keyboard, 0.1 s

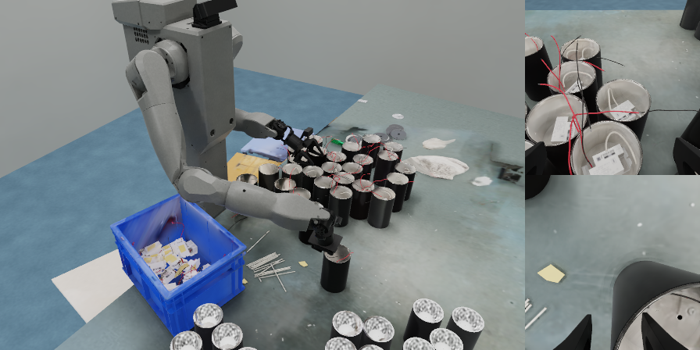R 231 1076 1088, 17 94 30, 86 1 -51, 35. L 230 949 1510, 77 38 -52, -57 0 -82, 89. Camera 1212, 0 56 83, 100 0 0

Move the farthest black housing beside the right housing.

R> a2 r12 s2 L> x1
